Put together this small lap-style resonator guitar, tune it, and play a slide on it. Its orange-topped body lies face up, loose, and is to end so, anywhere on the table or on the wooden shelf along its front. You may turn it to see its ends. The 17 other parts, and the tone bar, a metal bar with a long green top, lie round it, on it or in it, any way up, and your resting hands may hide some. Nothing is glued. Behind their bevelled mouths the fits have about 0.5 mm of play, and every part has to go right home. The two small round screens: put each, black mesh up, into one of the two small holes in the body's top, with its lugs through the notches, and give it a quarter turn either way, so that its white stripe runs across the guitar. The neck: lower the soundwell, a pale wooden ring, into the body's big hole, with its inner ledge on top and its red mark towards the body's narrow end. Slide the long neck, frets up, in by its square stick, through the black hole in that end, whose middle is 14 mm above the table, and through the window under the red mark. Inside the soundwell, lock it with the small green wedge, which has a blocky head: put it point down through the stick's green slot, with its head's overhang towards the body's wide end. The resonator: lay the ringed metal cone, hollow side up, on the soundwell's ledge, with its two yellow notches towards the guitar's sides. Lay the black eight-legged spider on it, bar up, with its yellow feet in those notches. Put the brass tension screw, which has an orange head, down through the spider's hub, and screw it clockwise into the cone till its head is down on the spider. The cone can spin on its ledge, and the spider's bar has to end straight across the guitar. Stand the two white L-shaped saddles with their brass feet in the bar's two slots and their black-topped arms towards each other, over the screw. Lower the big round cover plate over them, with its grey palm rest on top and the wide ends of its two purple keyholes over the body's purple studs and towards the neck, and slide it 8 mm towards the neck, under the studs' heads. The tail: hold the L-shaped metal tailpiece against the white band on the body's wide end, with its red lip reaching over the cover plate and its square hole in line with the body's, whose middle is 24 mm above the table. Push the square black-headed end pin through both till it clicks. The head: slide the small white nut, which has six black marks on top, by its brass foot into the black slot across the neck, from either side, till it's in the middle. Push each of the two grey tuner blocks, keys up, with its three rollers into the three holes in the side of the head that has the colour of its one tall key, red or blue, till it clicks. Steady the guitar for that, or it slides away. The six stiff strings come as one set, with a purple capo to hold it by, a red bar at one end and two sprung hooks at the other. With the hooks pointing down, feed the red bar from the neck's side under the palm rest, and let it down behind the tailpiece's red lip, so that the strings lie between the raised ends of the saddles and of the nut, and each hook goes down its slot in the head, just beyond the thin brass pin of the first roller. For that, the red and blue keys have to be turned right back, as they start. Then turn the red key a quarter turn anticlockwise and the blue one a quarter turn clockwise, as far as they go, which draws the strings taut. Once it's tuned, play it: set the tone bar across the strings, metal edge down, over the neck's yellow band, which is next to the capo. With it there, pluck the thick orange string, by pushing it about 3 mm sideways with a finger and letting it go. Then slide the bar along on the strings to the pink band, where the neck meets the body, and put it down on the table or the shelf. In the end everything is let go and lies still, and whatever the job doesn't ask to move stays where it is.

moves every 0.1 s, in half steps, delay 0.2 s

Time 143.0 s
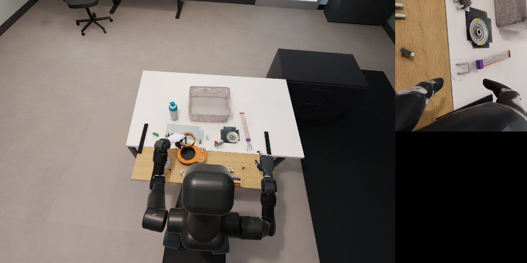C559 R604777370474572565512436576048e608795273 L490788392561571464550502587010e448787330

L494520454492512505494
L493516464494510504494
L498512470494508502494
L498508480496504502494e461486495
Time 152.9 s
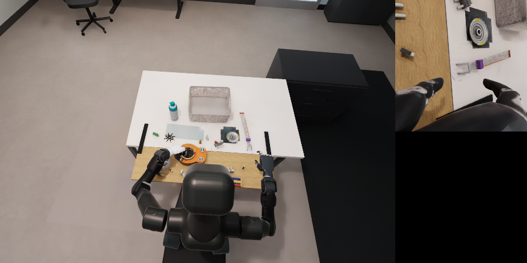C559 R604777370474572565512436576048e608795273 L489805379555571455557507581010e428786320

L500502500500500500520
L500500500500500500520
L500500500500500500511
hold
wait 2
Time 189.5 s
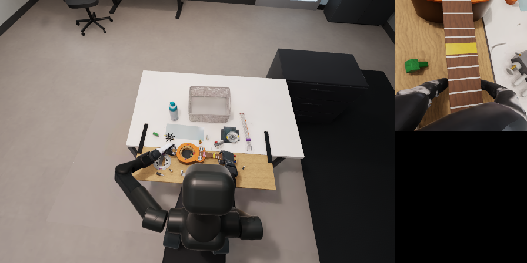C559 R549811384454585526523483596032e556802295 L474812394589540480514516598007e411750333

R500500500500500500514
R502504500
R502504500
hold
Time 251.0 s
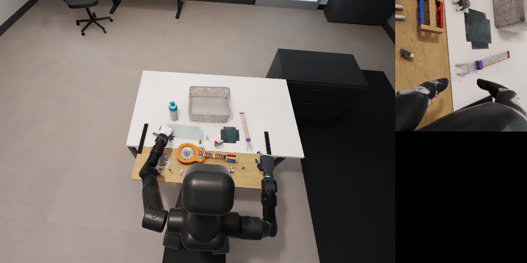C559 R604777370473571565513436575035e610794272 L453815430488599501544504590028e440771340

L500520496
L500516496
L500514498
L500510498
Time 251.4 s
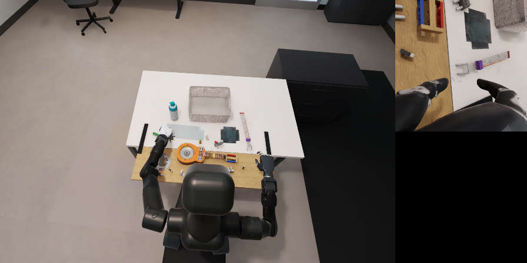C559 R604777370473571565513436575035e610794272 L453817430489599502544503590028e440771340

L502506498
L502504498
L502504498
L502504498
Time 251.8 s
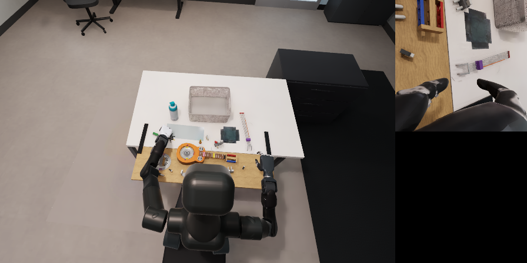C559 R604777370473571565513436575035e610794272 L453818430489599501544504590028e441772340

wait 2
L500500500498502502470
L500500500498502500470
L500502498500500500490
L498502498500500500490
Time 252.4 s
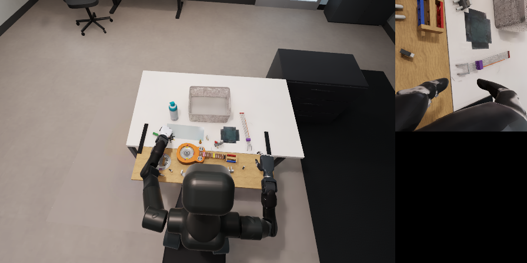C559 R604777370473571565513436575035e610794272 L453818430488599501544504589014e441772341

L500500500500500500490
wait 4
L500484502
L498470502
L500464502
L496466502
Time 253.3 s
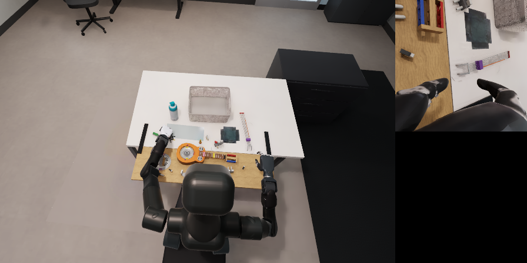C559 R604777370473571565513436575035e610794272 L453817429487599500544505589014e440771341

L500478502
L502488502
L502494502
hold
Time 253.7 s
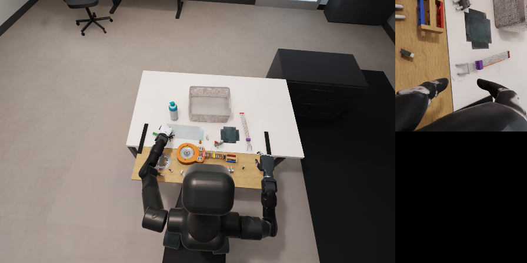C559 R604777370473571565513436575035e610794272 L453813430487599501544505589014e439771340

hold
L517478507506510500490
L533462513510522503490
L551448516514530505490
L559442515516534505490
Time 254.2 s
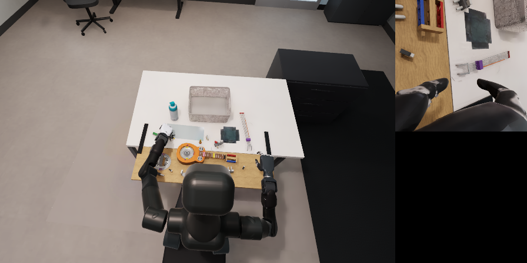C559 R604777370473571565513436575035e610794272 L455810430487599504550503586014e438770341

L563446507516536505490
L560450499514534505490
L561460489510536505490e479470508
L563466483508538505490e475464510
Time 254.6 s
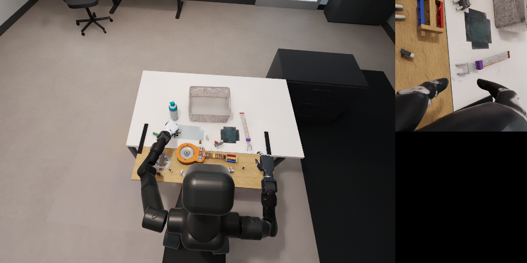C559 R604777370473571565513436575035e610794272 L468800431488598517569496572014e437767342

L554472474507538507490
L553480466504536506490
L552490454500536504490
L550496446498538504490e472468502
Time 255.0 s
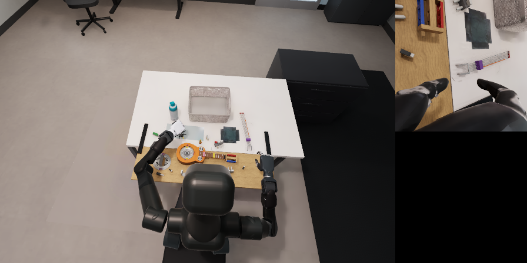C559 R604777370473571565513436575035e610794272 L479795426490597524586496551014e433762343

L527498466498522502490e476464506
L513502465498520506490
L522502452494526504490
L521504456494522502490
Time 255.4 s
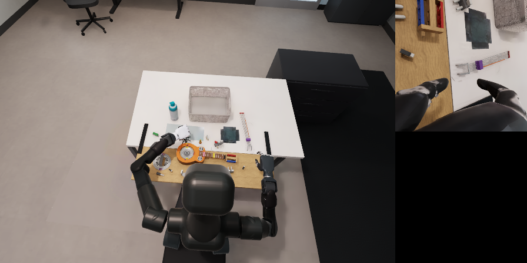C559 R604777370473571565513436575035e610794272 L486795418493597523594499534014e429758343

L514508453492520501490e478470500
L515512441490524499490e474464500
L504512450492520505490
L501510458492516503490
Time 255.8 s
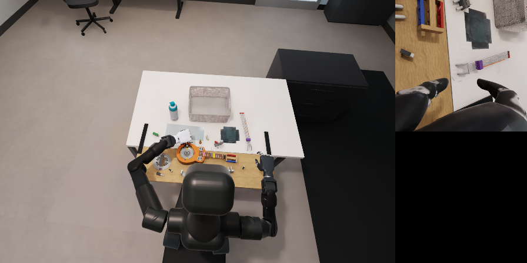C559 R604777370473571565513436575035e610794272 L491798406496598517599501517014e426755342

L503510462492514501490
L499512466492510501490
L500510472494508500490
L501504484498506500490e494470506
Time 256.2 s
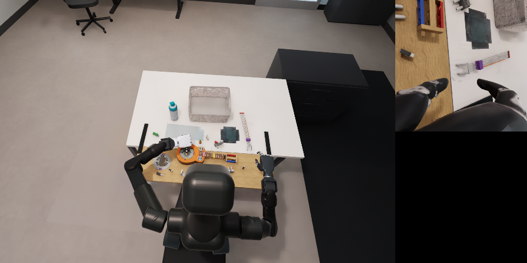C559 R604777370473571565513436575035e610794272 L491800399497599512600502508014e423751342

L501508492e501470510
L498510502
L500512502
L502514500
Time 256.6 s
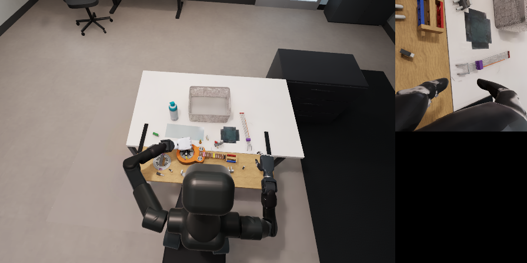C559 R604777370473571565513436575035e610794272 L491802396497599511600502505014e422747342

L502516500e507482509
L502516500e509476513
L496512500
L500498504
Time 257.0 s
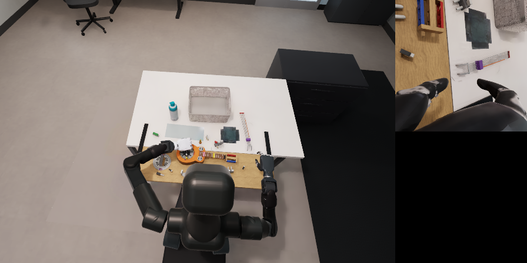C559 R604777370473571565513436575035e610794272 L491805395497599510600503505014e422746343

L502496504
L502498502
L504498502
hold
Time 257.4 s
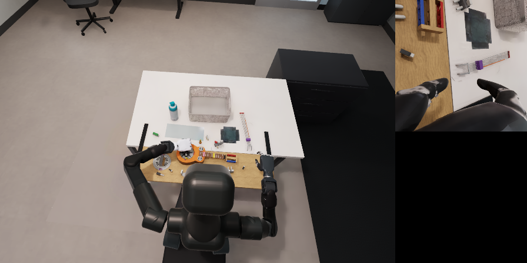C559 R604777370473571565513436575035e610794272 L491805396496599511600503505014e423745344

hold
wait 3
L504504502498502498490
L506506504496502498490
L504510502
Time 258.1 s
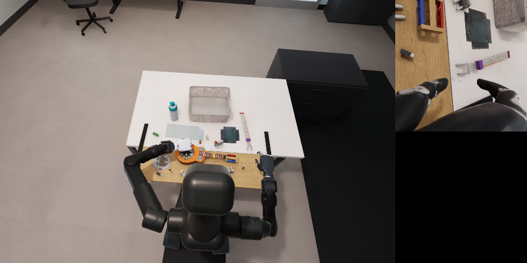C559 R604777370473571565513436575036e610794272 L491805397498599511600502505014e423745344

L502510498e509482509
L500508496e507480509
L496502500
hold
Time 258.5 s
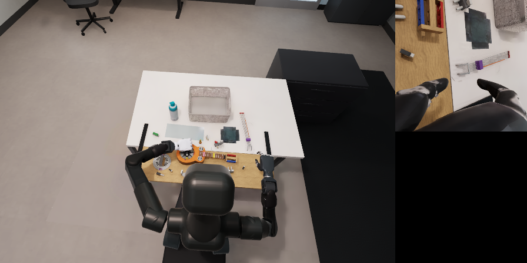C559 R604777370473571565513436575036e610794272 L491807396498600509600502504014e425744345

hold
hold
hold
L500498502502500500490
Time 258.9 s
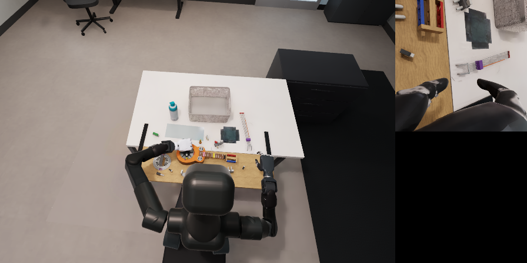C559 R604777370473571565513436575036e610794272 L492806397498600509600502504014e425743346

L500494504504500498490
L500496502
Le502490504
Le502490504
hold
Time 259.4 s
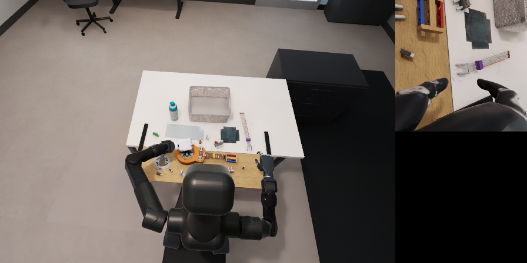C559 R604777370473571565513436575036e610794272 L492806397499599511600500505014e425742346

hold
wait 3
L500506498498502502490
L498512496
L498510496
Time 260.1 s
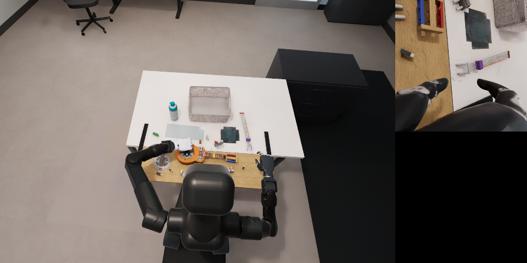C559 R604777370473571565513436575036e610794272 L492806397498599511600501504014e425741346

L498508498e509488507
L500508500e511484507
L498508502
L498508502
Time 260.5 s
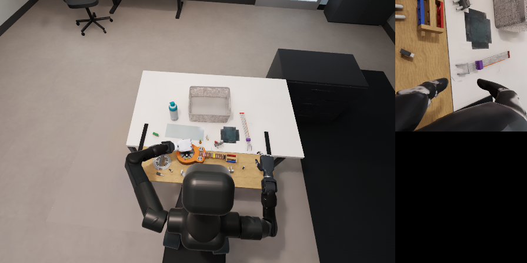C559 R604777370473571565513436575036e610794272 L492807396499599510600501503014e426741347

L498506500
L498504500
Le506490506
Le506490506
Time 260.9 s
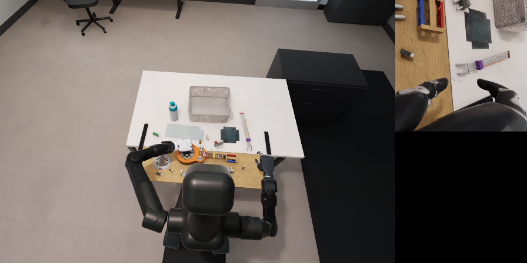C559 R604777370473571565513436575036e610794272 L492807397498599511600501503014e427739347

L496506500
hold
hold
hold
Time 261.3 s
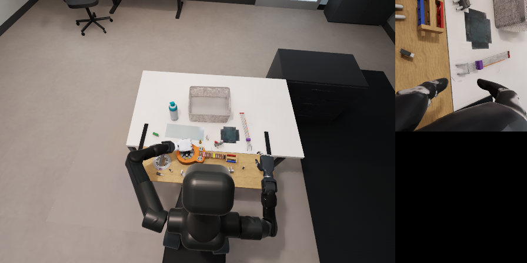C559 R604777370473571565513436575036e610794272 L492807397498599511600501503014e427738348

hold
hold
hold
hold
L500500500498500500521
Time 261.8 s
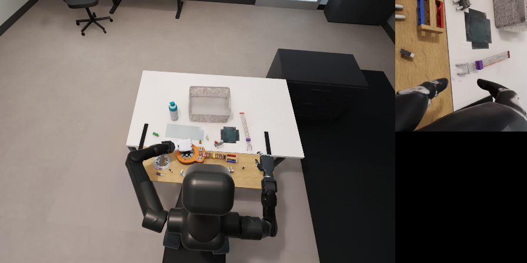C559 R604777370473571565513436575036e610794272 L492807397498599511600501503014e428738348

L500500500498500500521
L500500500500500500513
hold
hold
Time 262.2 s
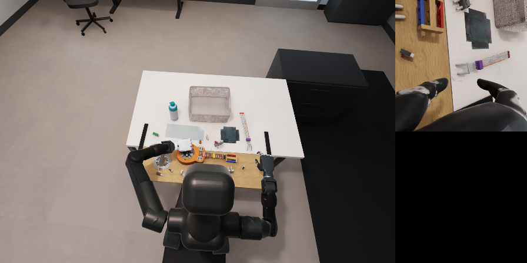C559 R604777370473571565513436575036e610794272 L491808397498599510600502504026e428738348

hold
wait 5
R475508512496500506486 L496474498500498498500
R450516526491500513486 L494450496500496496500
R431516538489496517494 L482452495501488492500
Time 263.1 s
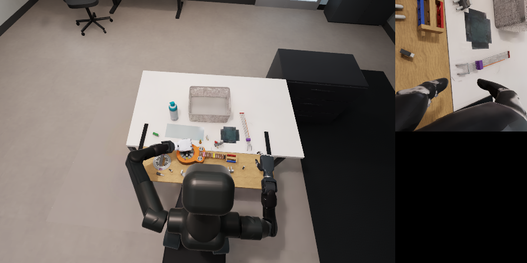C559 R604778370474572564514437576034e608795274 L492807396499600509600501504026e426737347

R429512542491494517500e433524568 L470464496503482488500
R431512542491494515500e423524566 L463480489501480486500
R450504528495496512500 L473496488500486494500
R452504526495496510500 L475498490500486494500
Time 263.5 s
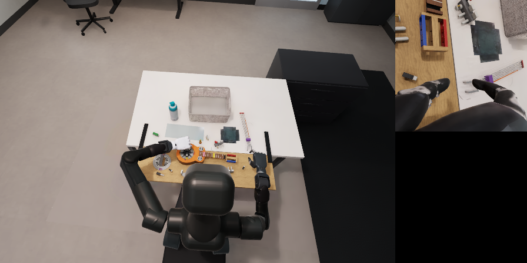C559 R592783377465574557518446582027e600798282 L488799396506599511599493513026e420734344

R446512530491494511500 L475488492499484488500
R431516538489490513500e438504553 L469488488499482486500
R450508528493494509500e441506541 L473494492501486492500
R446506530493494511500 L475494490499486492500
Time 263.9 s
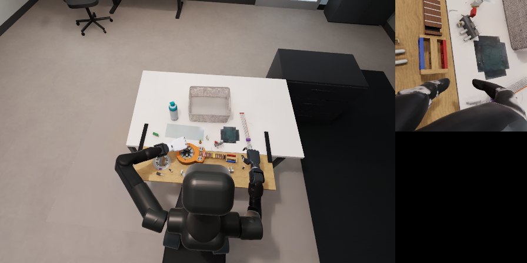C559 R582786382458576550519453586027e591800290 L483797394510599512596487524026e414735340

R441512535491492509500 L473488490501484488500
R433516537489490509500 L471486488501482486500
R450508526491492507500 L475494490499486490500
R452508528491492507500e463490535 L477494490499486490500
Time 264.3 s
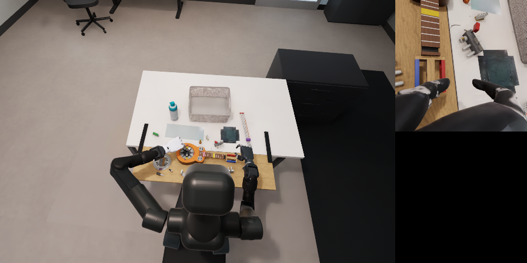C559 R572789388451576543517460590027e583799298 L478795393516598514592480534026e409736335

R445512535488490505500e457488542 L473488490501484488500
R429514538489486507500 L469488488501482488500
R448506526492490505500 L475494492499486492500e475520468
R450508526492490501500 L477494490499486490500e475524466
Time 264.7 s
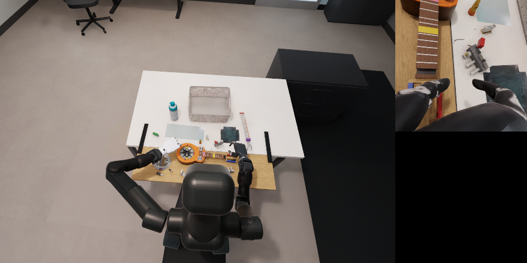C559 R562792394446577534514468594027e576797305 L473793391522596517586473543026e404737330

R442512533490488499500 L471492488499482486500
R431514536488484501500 L465492487499480488500
R450506526492488501500 L475494490499488492500
R450506528492490499500 L477492490501488490500e481520467
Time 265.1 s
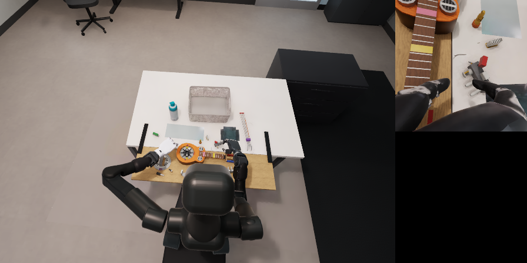C559 R552796399443579523507476597027e572794311 L469791390527594520578467553026e400740324

R443510535492488497500 L473488490501482488500e479526462
R429512538490484495500 L465494487499480486500
R450504528494488496500 L475500488497486492500
R450502528494490494500 L475496490499486492500
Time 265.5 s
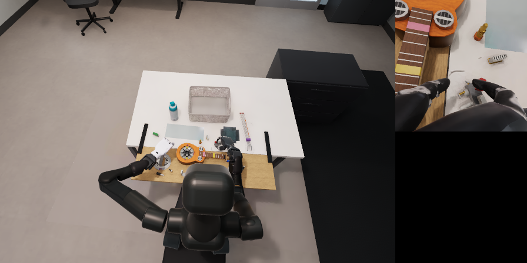C559 R542800405443581513499484599027e568789318 L464788388532592524570460560026e397743318

R444510533491488493500 L473488490501482488500e485534457
R431512538489484493500 L467488489501480486500e483560439
R452502526494490494500 L475500488497486490500
R452500526495490492500 L471504484497484488500
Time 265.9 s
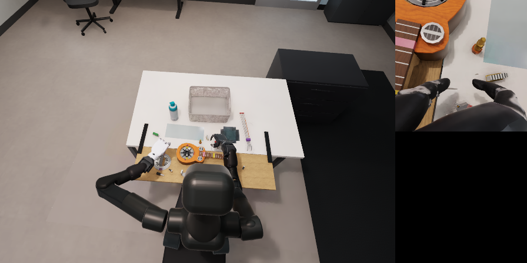C559 R532803411445583503491491599026e564782325 L459784387536589529559454566026e394747312

R442508533493488491500 L465494485499478484500e501576434
R446508526491488491500 L467494485499480486500
R455508520495490492500 L464500479497478482500
R463520517500494494500 L458492479498472480500e527594430
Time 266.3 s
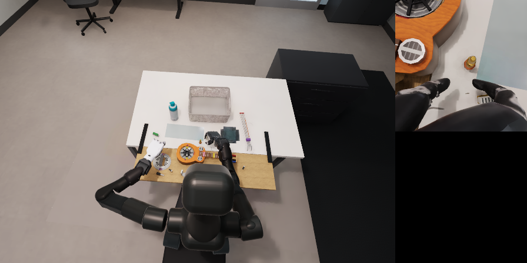C559 R523806415449586494485497599026e558773332 L453782386539586534547450573026e394759301

R477516508 L454488482500470478500e537600431
R488504501 L462494481498474478500
L471496484499480484500
R498496502 L483496491501490492500
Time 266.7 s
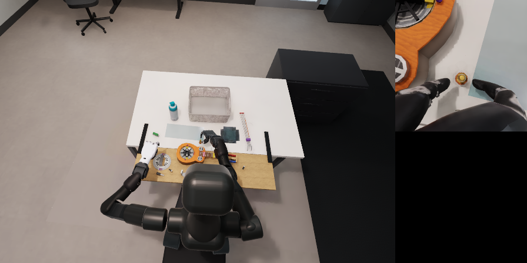C559 R518809417451587493483498598026e555767336 L446780383543581540527446580026e398773292

L485496493501490492500
L483496493499490492500e529538484
L487494493499490492500e531540485
L488494495501490492500
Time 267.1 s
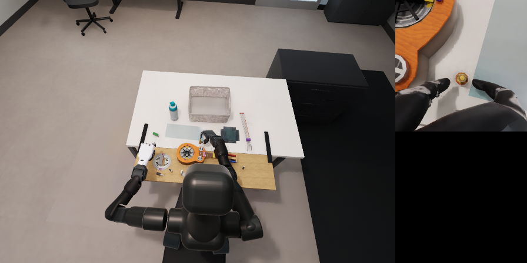C559 R518809418451587493482498598026e555767336 L442778382544578544518444581026e402779287

L490494495502492494500
L488496495500492494500
L488496495500492494500e536536493
L492496497502496496500e532532495
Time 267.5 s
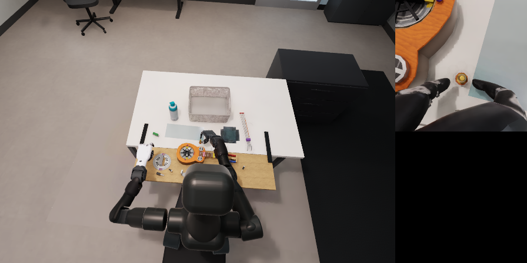C559 R518809418451587493482498598026e555767336 L440777381545576547511443582026e406784286

hold
hold
hold
hold
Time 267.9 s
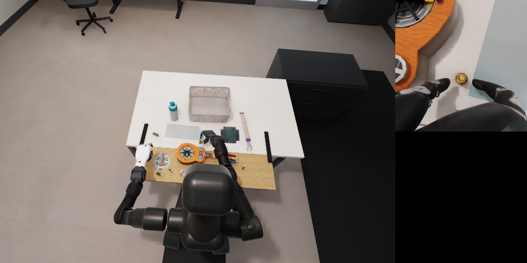C559 R518809418451587493482498598026e555766336 L439777381545575548508443582026e409788285

hold
R498508500
R494514498
R494518496496498500500
R494516496
R496512498
